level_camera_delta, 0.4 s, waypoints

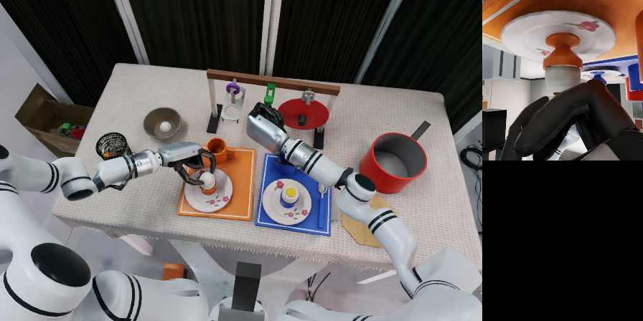R 75 650 500, 18 51 84, -98 -2 22, 21, tips -20 102 110, -40 121 135, -37 79 86, -44 88 62, -63 86 55. L -88 742 345, 70 48 -53, 60 0 80, 33, tips 5 93 116, 25 121 142, 24 83 82, 40 84 70, 57 81 61. Camera 834, 0 88 47, 100 0 0

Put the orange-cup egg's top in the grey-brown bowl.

R500500500500501501479t500500501i500498500r500500500l500500500 L500488502501500501467t500500500m500500500r500500500
